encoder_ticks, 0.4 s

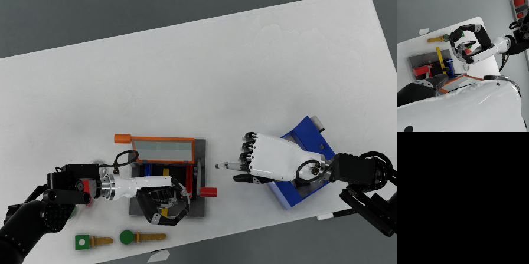R joints 17 -49 57 106 -115 -11 33, 323 -85 296, 1 78 -63, 40 57 72, 51, tips -18 110 203, -17 182 218, -32 110 174, -53 115 167, -72 125 156. L joints -74 24 21 -64 41 -38 -35, 272 32 214, -83 -56 -1, 51 -75 -41, 33, tips 30 110 190, 33 180 200, 39 126 148, 60 131 142, 81 134 135. Camera 170 16 1276, 25 -6 -97, -24 -97 0
2237,1491,2701,3252,736,1926,2421,51,-18,110,203,-17,182,218,-32,110,174,-53,115,167,-72,125,156,1209,2325,2287,1314,2517,1617,1653,33,30,110,190,33,180,200,39,126,148,60,131,142,81,134,135

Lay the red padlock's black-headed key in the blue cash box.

2256,1472,2667,3251,751,1903,2411,56,-18,111,203,-17,182,218,-32,110,174,-53,115,167,-72,125,156,1285,2265,2267,1371,2120,1477,1847,0,30,110,190,33,180,200,39,126,148,60,131,142,81,134,135
